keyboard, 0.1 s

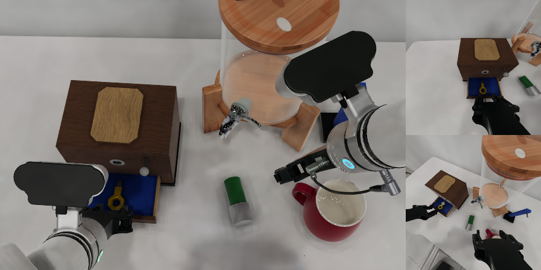R 139 576 240, -14 95 27, 88 0 47, 62. L -142 686 204, 4 86 50, 100 -1 -7, 32. Camera 768, 0 90 44, 100 0 0

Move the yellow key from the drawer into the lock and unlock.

-
